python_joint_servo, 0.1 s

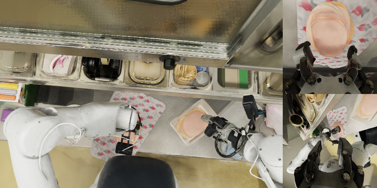R joints -53 33 96 -125 113 56 29, 315 -216 356, 45 50 -74, -49 -55 -67, 44. L joints 132 83 -131 -111 86 -35 20, 320 56 42, 0 -2 -100, 8 100 -2, 90. Camera 184 -18 1118, 26 2 -96, 8 -100 0
right.servo_j([-0.930, 0.570, 1.677, -2.174, 1.976, 0.981, 0.512])
right.gripper.move(0.044)
left.servo_j([2.298, 1.455, -2.284, -1.935, 1.499, -0.619, 0.348])
left.gripper.move(0.090)

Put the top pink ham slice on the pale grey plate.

left.servo_j([2.322, 1.464, -2.279, -1.931, 1.499, -0.613, 0.325])
left.gripper.move(0.089)
